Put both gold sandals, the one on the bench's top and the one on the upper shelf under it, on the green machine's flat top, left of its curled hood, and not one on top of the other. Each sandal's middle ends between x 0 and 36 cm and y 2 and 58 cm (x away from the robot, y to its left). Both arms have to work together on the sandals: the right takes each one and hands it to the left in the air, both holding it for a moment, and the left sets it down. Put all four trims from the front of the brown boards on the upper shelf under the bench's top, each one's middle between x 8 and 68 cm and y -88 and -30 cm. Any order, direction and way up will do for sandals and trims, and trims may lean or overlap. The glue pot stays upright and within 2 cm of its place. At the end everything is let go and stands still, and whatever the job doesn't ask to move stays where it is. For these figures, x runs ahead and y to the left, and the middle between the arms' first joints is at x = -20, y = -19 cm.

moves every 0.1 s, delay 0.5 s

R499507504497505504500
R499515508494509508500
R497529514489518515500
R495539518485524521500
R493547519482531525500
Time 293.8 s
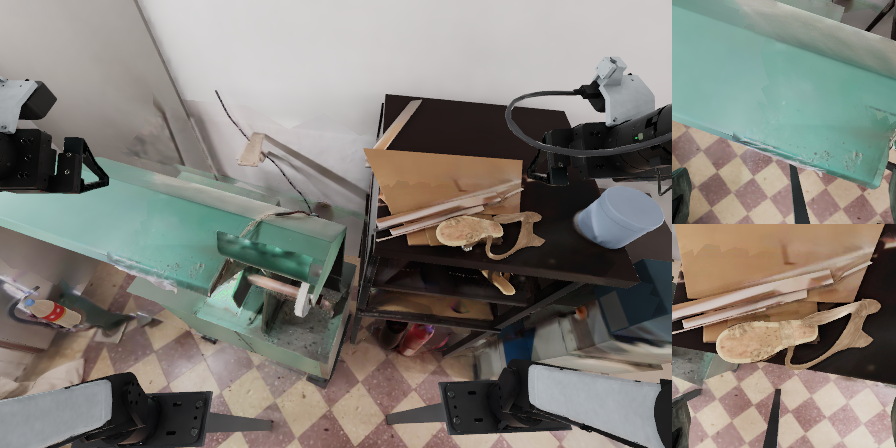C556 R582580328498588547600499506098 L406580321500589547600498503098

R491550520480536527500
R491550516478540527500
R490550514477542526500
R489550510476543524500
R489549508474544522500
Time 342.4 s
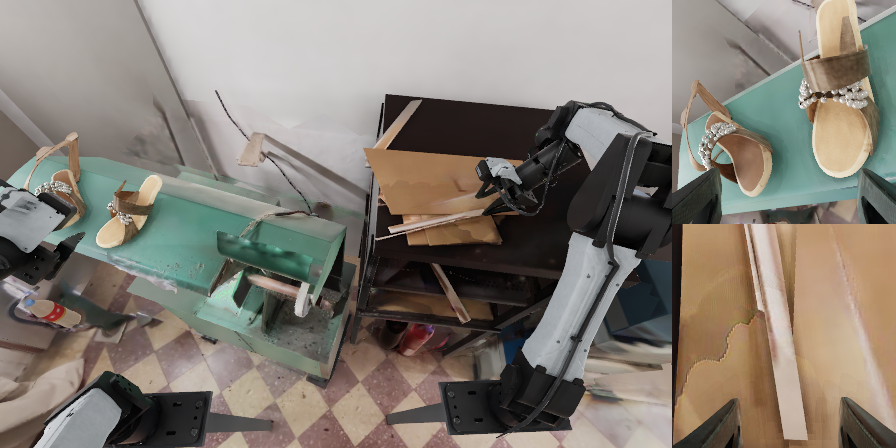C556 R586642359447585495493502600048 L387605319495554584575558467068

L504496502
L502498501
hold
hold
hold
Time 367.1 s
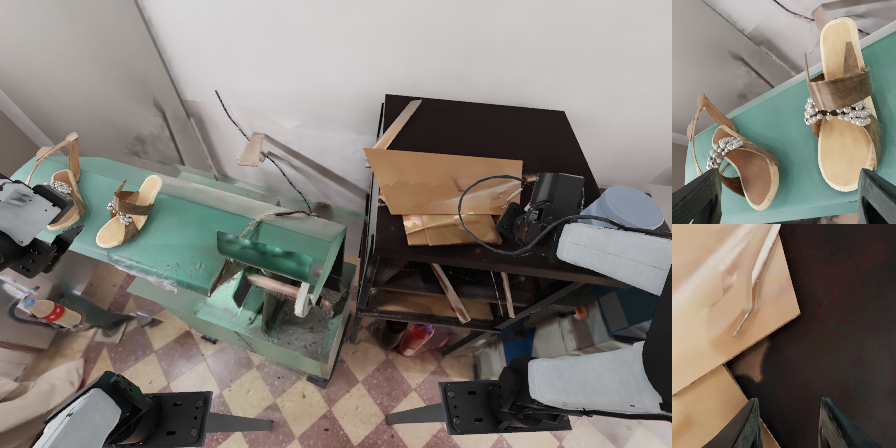C556 R602641353539572557581503441030 L388601321498551586573559467068

R514491507504508495500
R511484506505506496500
R510483506505505496500
R509486505504504496500
R509486505504504497500
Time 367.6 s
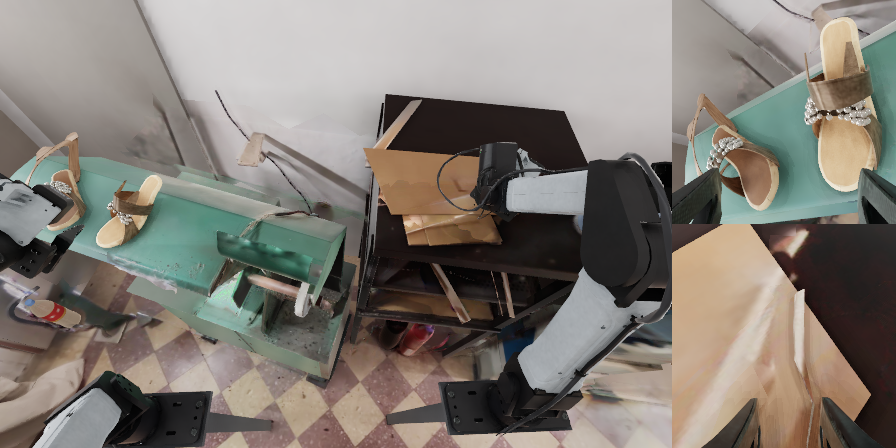C556 R604646367559565549565498424030 L388601321498551586573559467068

R507488504503503497500
R505492502502502498500
R503496500
R502497500
R501497501
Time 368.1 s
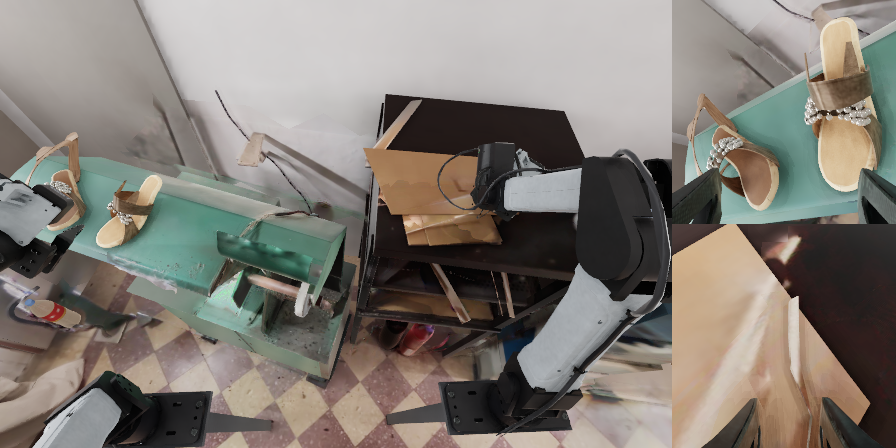C556 R605644368562562549563498422030 L388601321498551586573559467068

R501498501
R501498501
hold
hold
hold
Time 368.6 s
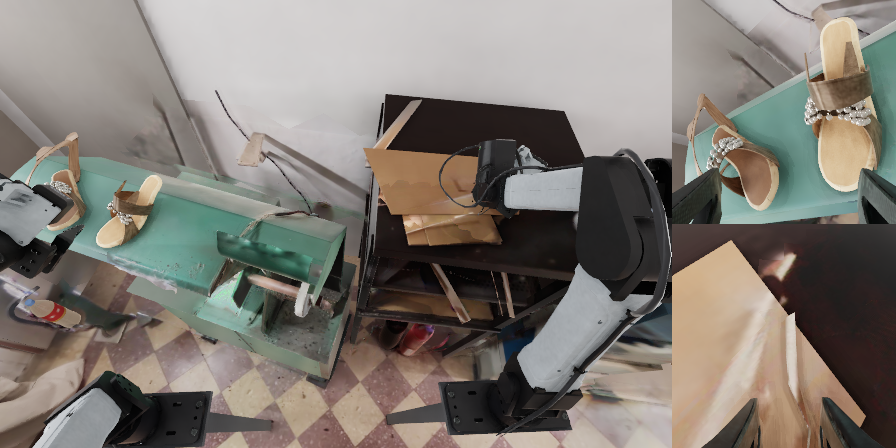C556 R606643369564560548562498421030 L388601321498551586573559467068

hold
R505504503
R510509506501498501500
R512516506
R509525504496496501500
R503528502494495501500
R499526500494495501500
R497524499495496501500
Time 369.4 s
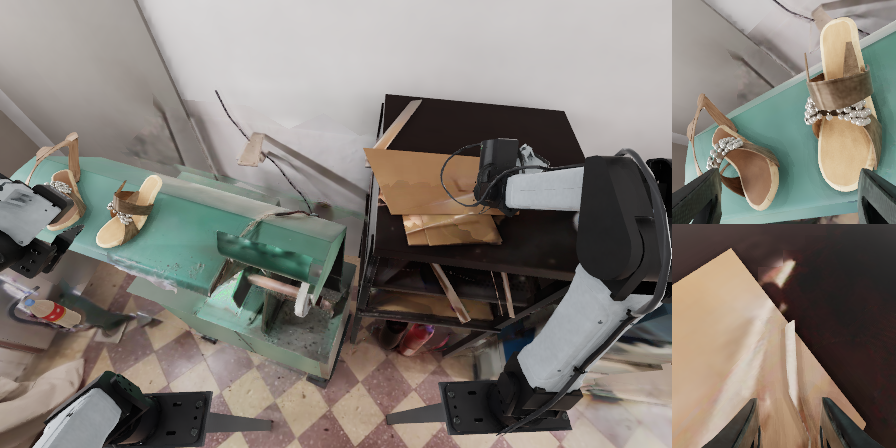C556 R608641370564558550560502420030 L388601321498551586573559467068

R497525497495497501500
R497523495494497501500
R497520494494497501500
R497517494494498501500
R497517494494498500500
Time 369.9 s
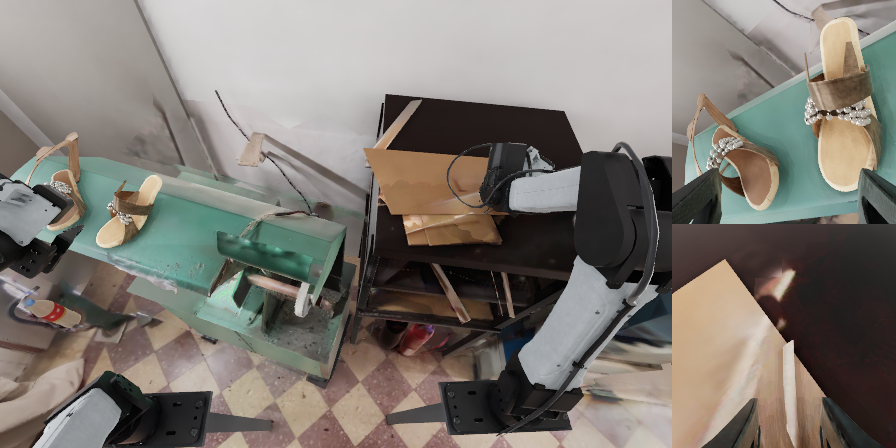C556 R612646373563557552561504421030 L388601321498551586573559467068

R497517494494498500500
R497516494494498500500
R497513494495498501500
R497509495497498501500
R498507496
R498506496
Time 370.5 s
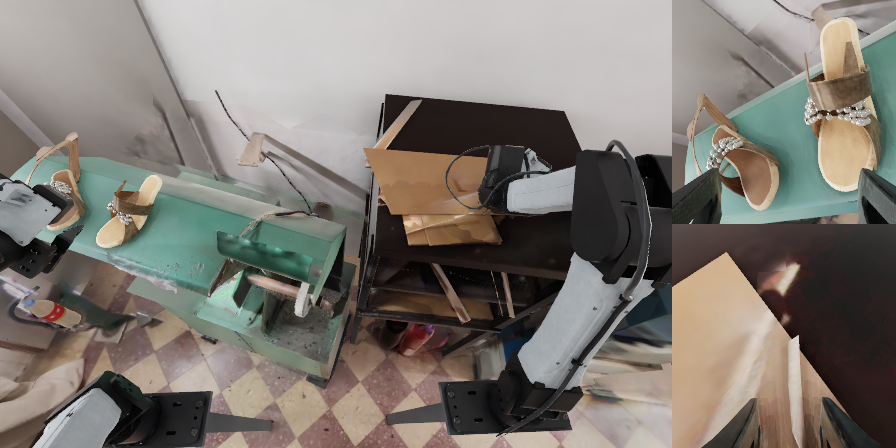C556 R612648373563558552562503421030 L388601321498551586573559467068

R499505497
R499504497
R499504497
R499504497
R499504497
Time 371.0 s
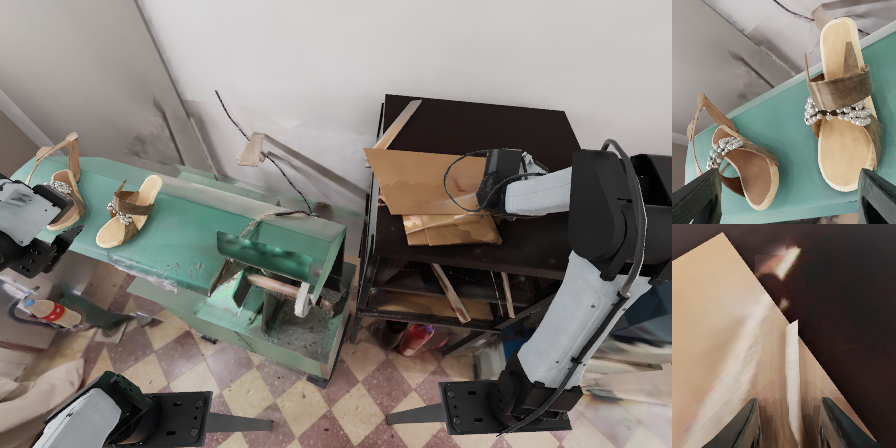C556 R611650372562560551563501422030 L388601321498551586573559467068

R499504498
R499504498
R499503498
R499503498
R499503498
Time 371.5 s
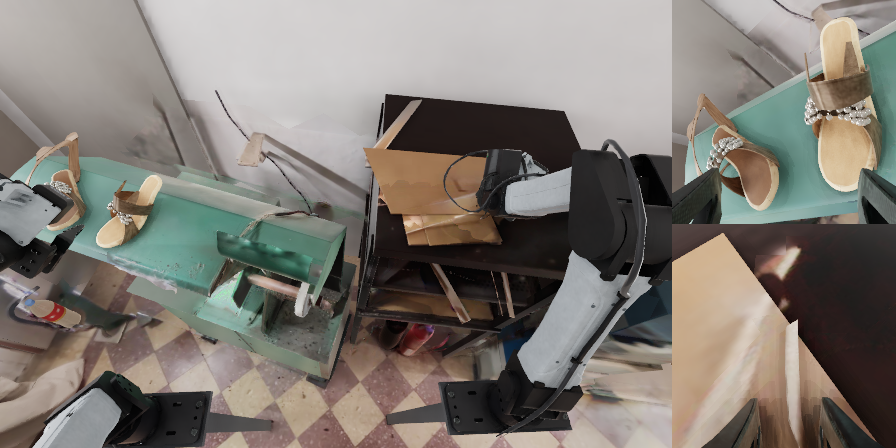C556 R611650372562559551563501422030 L388601321498551586573559467068

R499502499
hold
hold
hold
R500499500500500500469
R500498500500500500469
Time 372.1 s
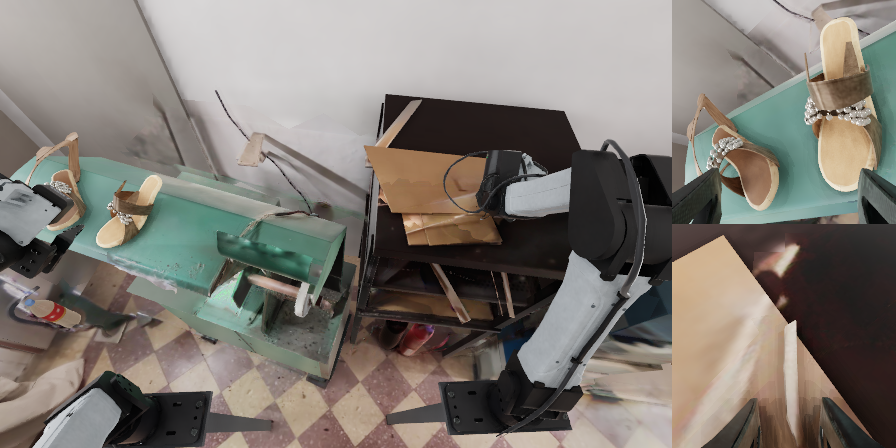C556 R611650372562560551563501422030 L388601321498551586573559467068

R501498500500501499490
R501498500
R501498500500501499496
R501498500500501499496
R501498500
R501498500
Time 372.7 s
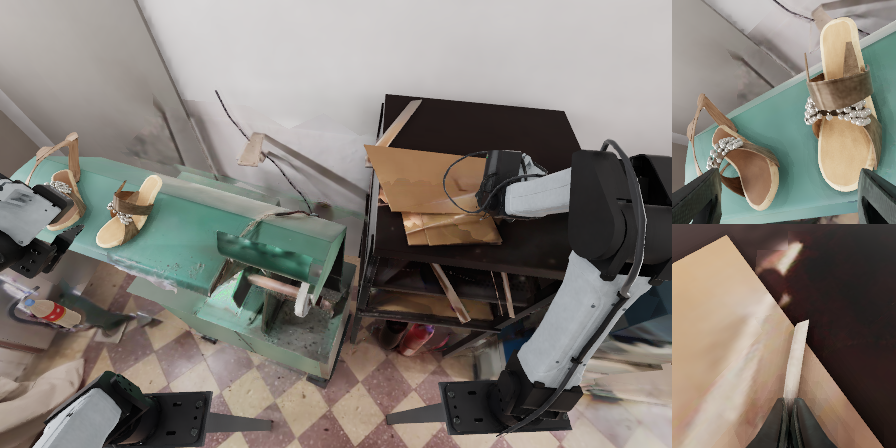C556 R611650372561560552564501423005 L388601321498551586573559467068

R502498499
R502498500
R501498500
R501498500
R502486500
R502474500501501498496
R505464490503498498496
R509455483507495499496
R514457462508490501496
R520457451509486503496
R521462443510482504496
R518467442511479504496
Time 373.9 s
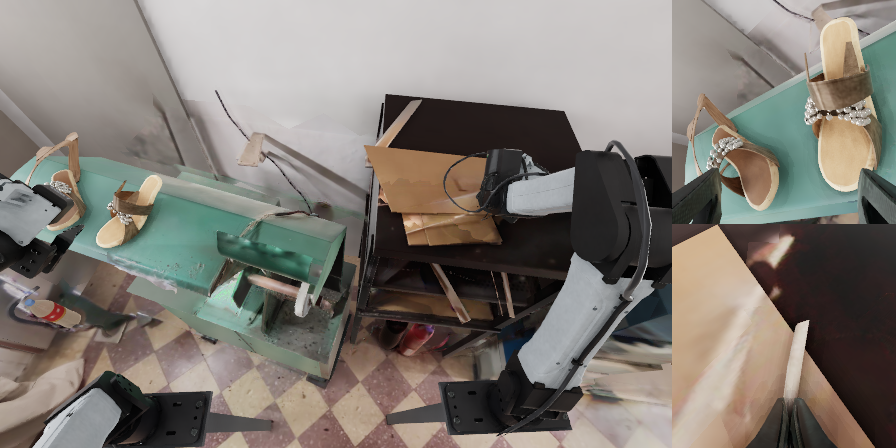C556 R611649369561562548564497423005 L388601321498551586573559467068

R512473443512476502496
R509477445513474500496
R505483450513473497496
R503487452513472495496
R499498458513471494496
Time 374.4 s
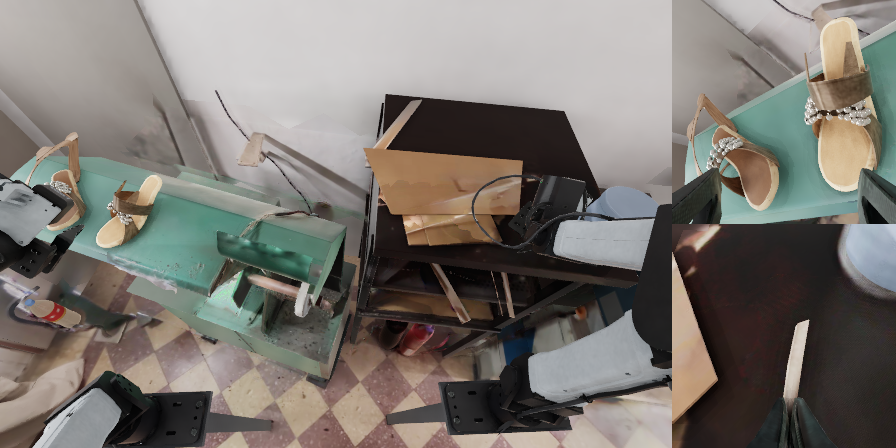C556 R620643340551567555571504429005 L388601321498551586573559467068

R498504463515470491496
R496515478514469490496
R497521490514469488496
R500526502513471486496
R507528509512474484496
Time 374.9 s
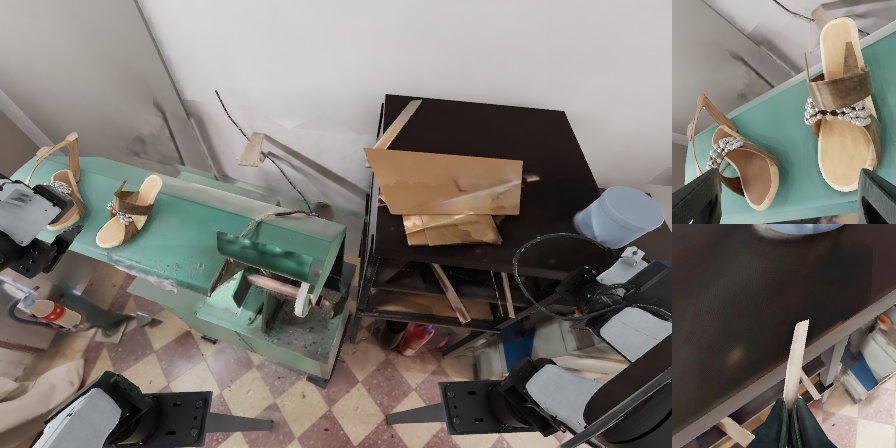C556 R627646308536565566579517440005 L388601321498551586573559467068

R516532517512476482496
R518539520511478483496
R517547527510479485496
R516552533510480485496
R514555542510480486496
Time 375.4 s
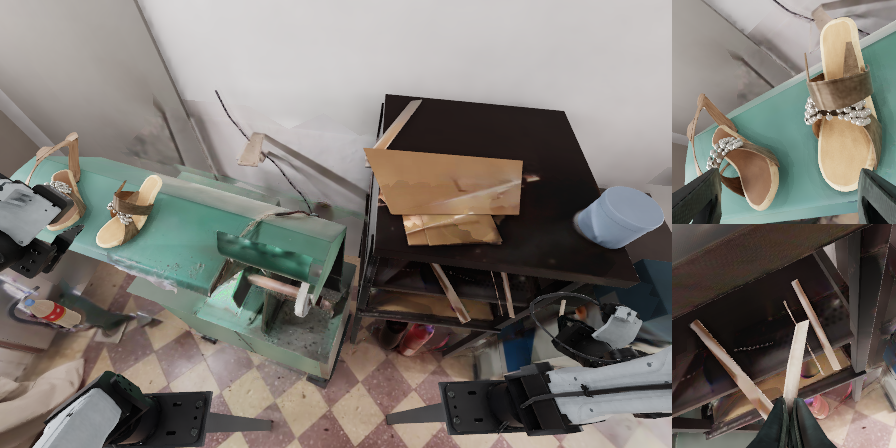C556 R622665299511558580590528467005 L388601321498551586573559467068

R511556546510481487496
R511554553509482488496
R511552557508484489496
R511545557507487490496
R510540556506489491496
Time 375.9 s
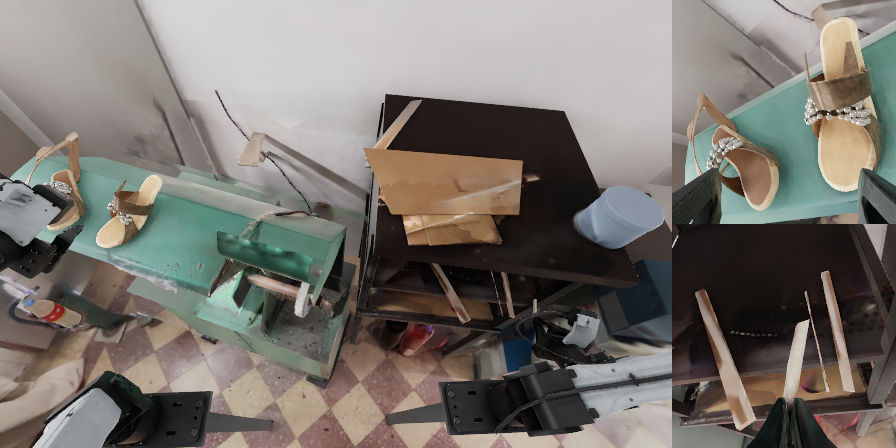C556 R624694310493550586598520496005 L388601321498551586573559467068

R510530547504493493496
R512522540503496493496
R512515532503499494496
R512513529502500495496
R510511524502501497496
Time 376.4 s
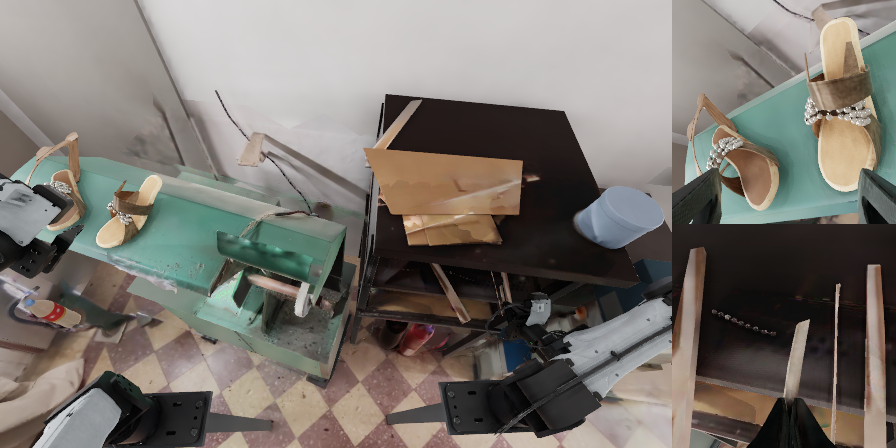C556 R623716328480546586598509518005 L388601321498551586573559467068

R511509520502501497496
R512503516503501496496
R513497514503501496496
R513493513504501496496
R513492513504500495496
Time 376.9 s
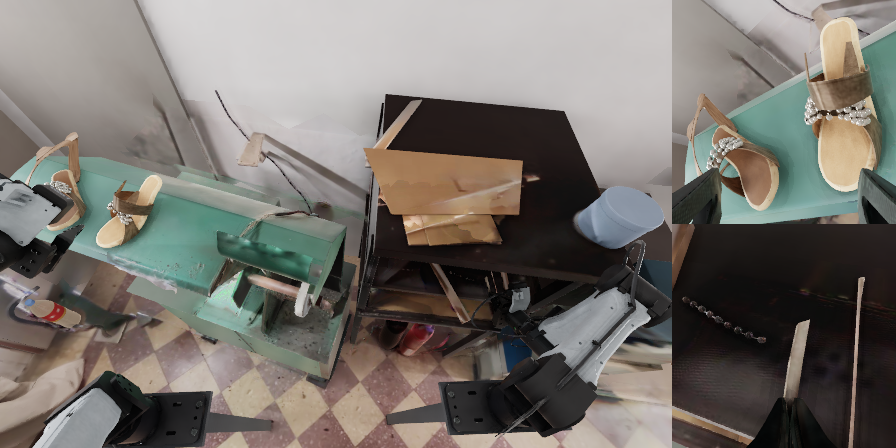C556 R622727338477548585597506523005 L388601321498551586573559467068

R513492513504500495496
R512492513504500495496
R510493511504500496496
R507495507503500498496
R504497504
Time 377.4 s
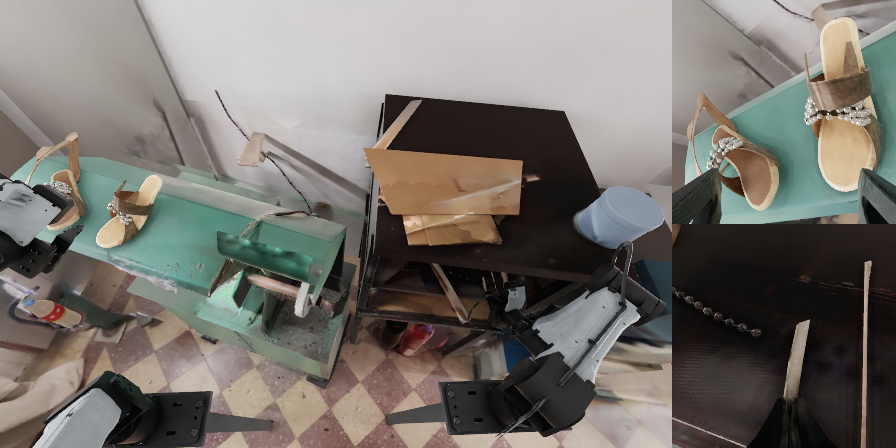C556 R622730338478549584597507522005 L388601321498551586573559467068

R502497502
R501498501
hold
hold
hold
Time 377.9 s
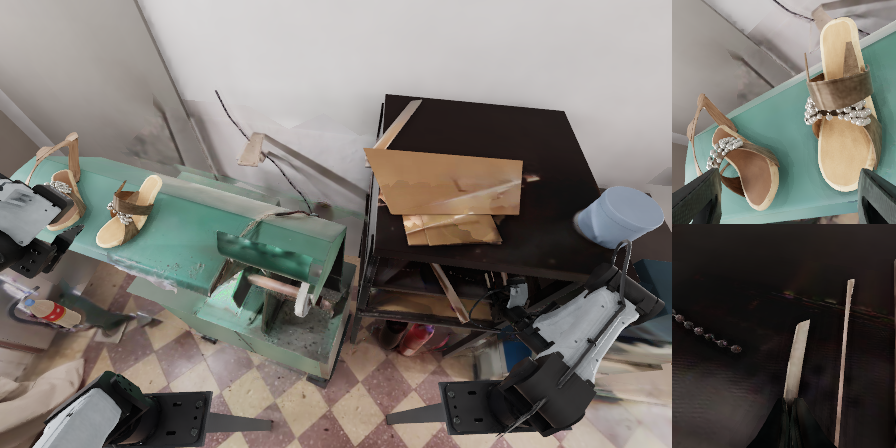C556 R625728341480547586598502522005 L388601321498551586573559467068

hold
hold
R500499500500500500519
R500499500500500500519
R500499500500500500514
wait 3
R502491493
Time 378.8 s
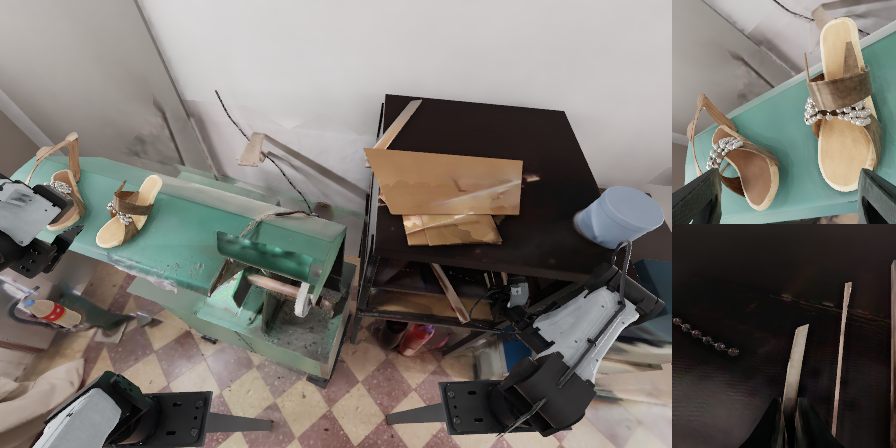C556 R625728342480546586598502522022 L388601321498551586573559467068

R503482486
R501475475498498498505
R501472466496496496505
R499471459495493492510
R496472456495490488508
R496477462497490486508
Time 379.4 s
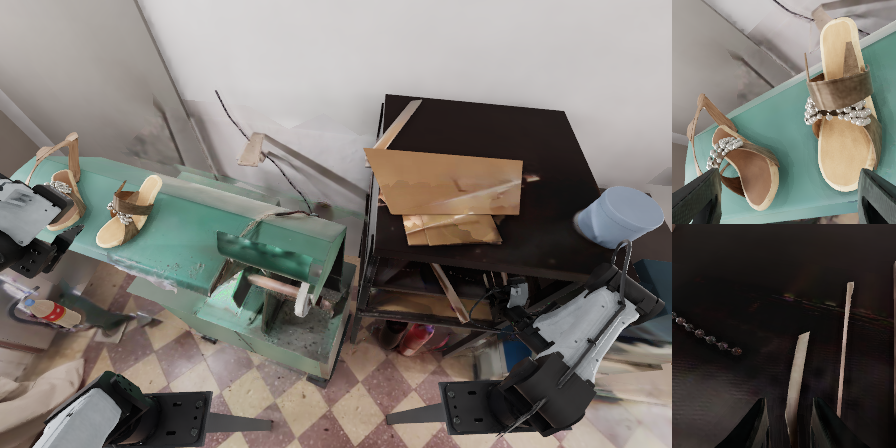C556 R623727339478547586597505522023 L388601321498551586573559467068

R497482469499490486500
R500491482499492488500
R503495491500494490500
R504498497500496492500
R504498497500498495500
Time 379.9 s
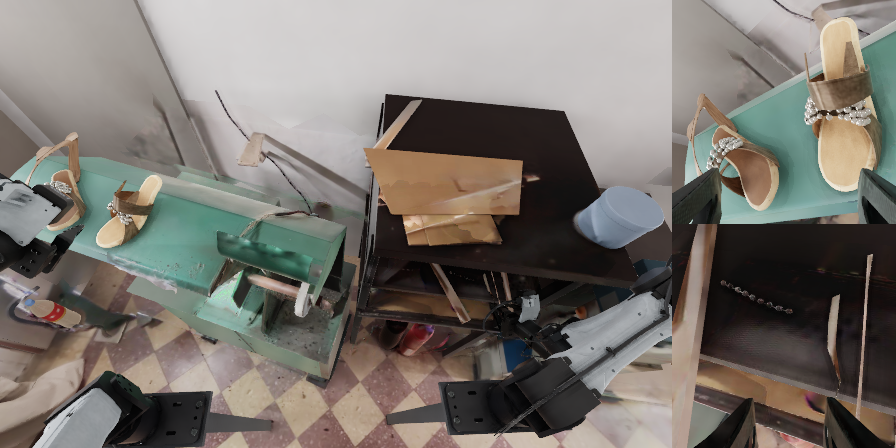C556 R620717323473555579596511525037 L388601321498551586573559467068

R504498497499499497500
R503498497
R503498498
R502499498
hold
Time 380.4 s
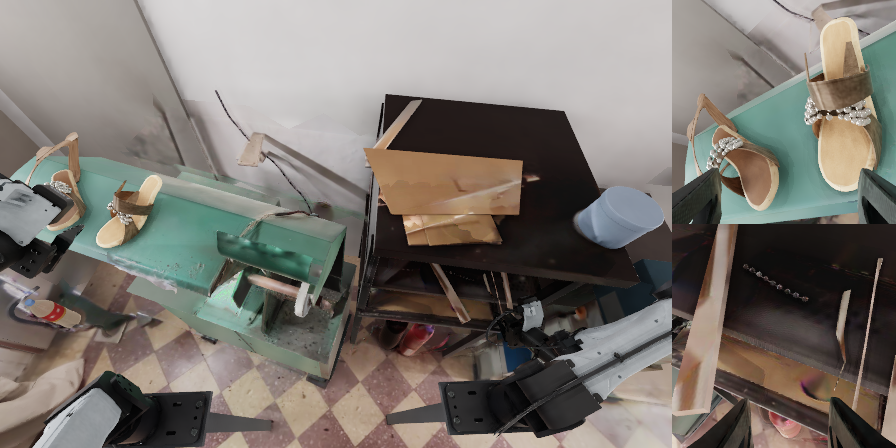C556 R619715319473557577595503531039 L388601321498551586573559467068

hold
hold
hold
hold
hold
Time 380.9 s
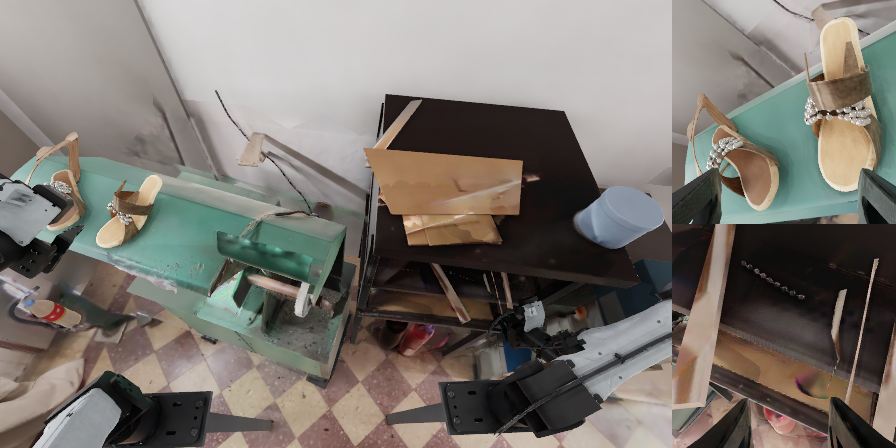C556 R620715318474558577595501532039 L388601321498551586573559467068

hold
hold
hold
hold
hold
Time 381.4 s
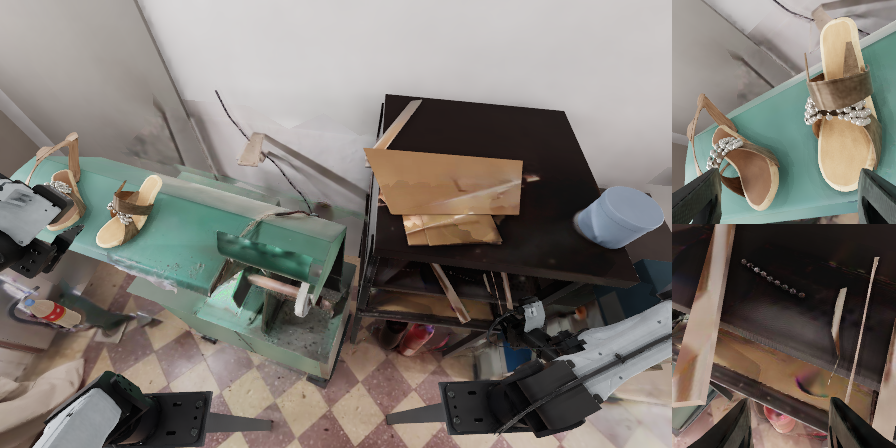C556 R620715318474558577595501532039 L388601321498551586573559467068

hold
hold
hold
hold
hold
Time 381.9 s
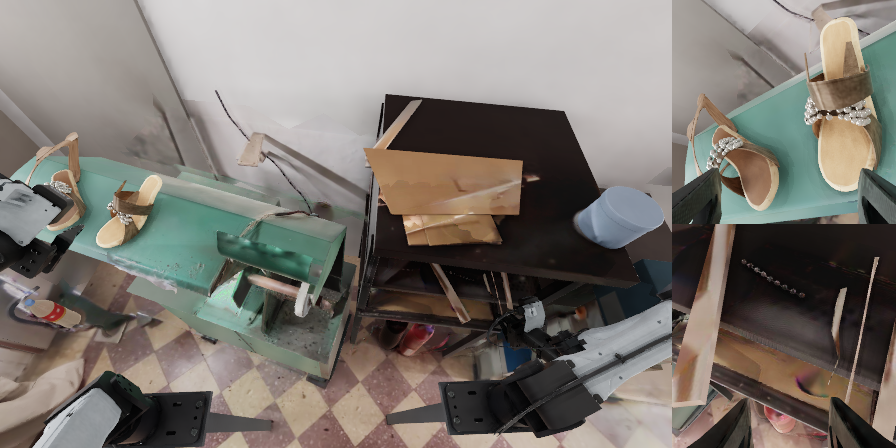C556 R620715318474558577595501532039 L388601321498551586573559467068

done
